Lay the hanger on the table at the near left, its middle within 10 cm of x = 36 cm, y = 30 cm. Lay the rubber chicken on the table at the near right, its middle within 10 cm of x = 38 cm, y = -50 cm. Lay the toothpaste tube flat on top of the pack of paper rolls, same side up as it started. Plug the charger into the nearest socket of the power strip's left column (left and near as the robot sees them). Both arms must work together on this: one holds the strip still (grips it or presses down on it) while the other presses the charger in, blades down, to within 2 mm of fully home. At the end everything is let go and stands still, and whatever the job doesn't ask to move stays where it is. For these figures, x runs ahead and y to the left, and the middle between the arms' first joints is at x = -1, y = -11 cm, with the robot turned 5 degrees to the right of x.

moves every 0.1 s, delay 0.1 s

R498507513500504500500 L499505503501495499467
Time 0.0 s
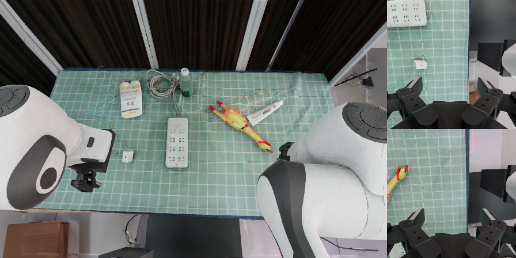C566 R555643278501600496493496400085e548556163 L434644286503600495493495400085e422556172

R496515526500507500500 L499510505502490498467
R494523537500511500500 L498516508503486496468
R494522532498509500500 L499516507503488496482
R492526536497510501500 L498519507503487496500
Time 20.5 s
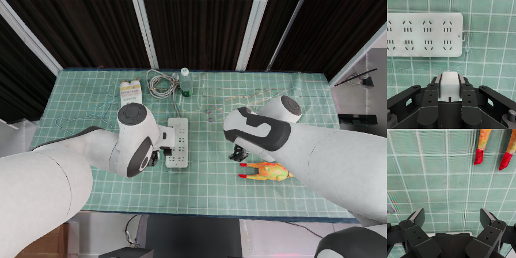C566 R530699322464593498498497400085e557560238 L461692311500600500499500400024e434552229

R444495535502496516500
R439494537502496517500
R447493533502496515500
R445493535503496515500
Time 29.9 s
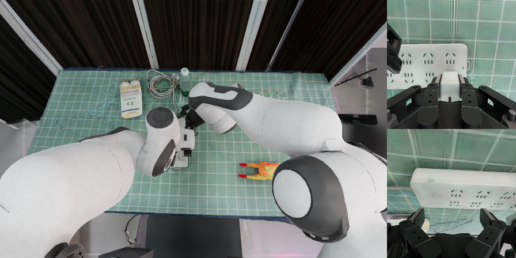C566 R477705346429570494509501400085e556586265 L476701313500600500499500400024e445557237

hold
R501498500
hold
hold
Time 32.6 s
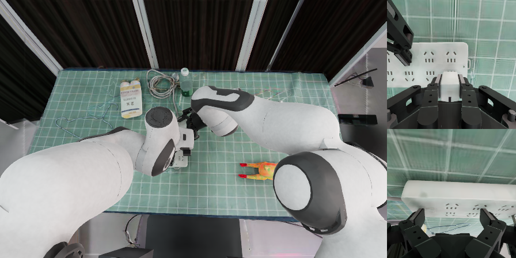C566 R478710344428569493510500401085e557590267 L475701314500600501500501400024e445557237

R501510505 L499497498
R501510505 L499497498
R501510505 L499497498
R501510505 L499497498
R501510505 L500497497
R501510504 L500497497
R501510504 L500497497
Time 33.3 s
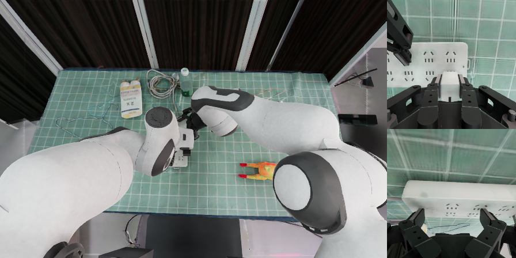C566 R478710345428569493510500400085e557590267 L475701314500600501500501400024e445557237

R501510503 L500497498
R501510503 L500497498
R501510503 L500497498
R501510503 L500497498
R501510503 L500497498
R501509502 L499499499
R501509500 L499501499
R501509500 L499504500
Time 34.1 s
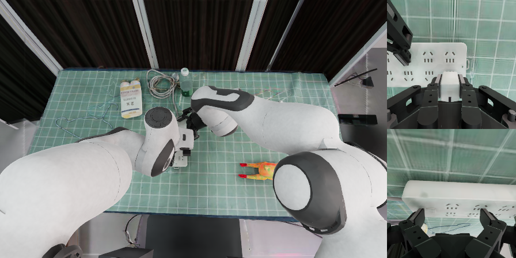C566 R478710345428569494509501400085e557590267 L475700313500600501500501400024e444557237

R501509500 L499506501
R501509499 L499508501
R501509499 L500510502
R501509499 L500513503
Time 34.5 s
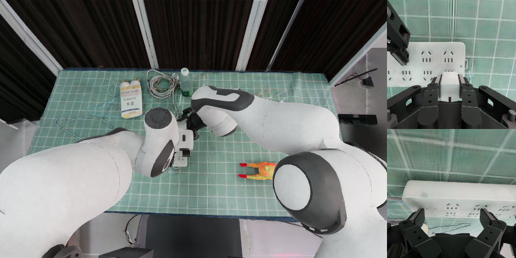C566 R478710345428569494509501400085e557590267 L475701313500600500500500400024e444556237

R501509499 L500514503
R501509499 L501516504
R501509499 L501519504
R501509499 L501521504
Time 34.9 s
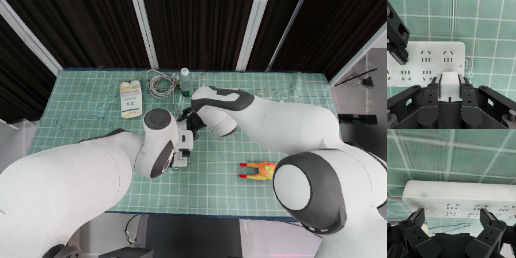C566 R478710345428569494509501400085e557590267 L474701313501600501501501400024e444556237

R501509499 L501524504
R501509499 L500526503
R501509499 L500529503
R501509499 L500529503
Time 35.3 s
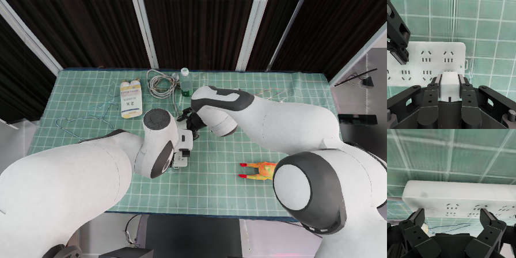C566 R478710345428569494509501400085e557590267 L475701313501600501502501400024e444556237

R501509499 L500529503
R501509499 L501529503
R501509499 L501528503
R501509499 L501525503
R501509499 L500522503
R501509499 L500519503
R501509499 L500517503
R501509499 L500517503
R501509499 L500517503
R501509499 L500517503
R501509499 L500517503
R501509499 L500517503
R501509499 L500517503
R501509499 L500517503
R501509499 L500517503
R501509499 L500517503
R501509499 L500517503
R501509499 L500517503
R501509499 L500517503
R501509499 L500517503
R501509499 L500511502
R501509499 L500505502
R501509499 L500504502
R501509499 L500500501
R501509499 L499496501
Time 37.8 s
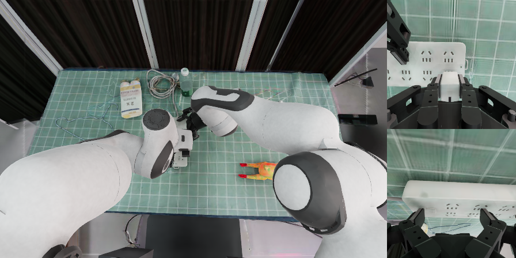C566 R478710345428569494509501400085e557590267 L475701313502600501502501400024e444556237

R501509499 L499493500
R501509499 L498492500
R501509499 L498492501
R501509499 L498493503
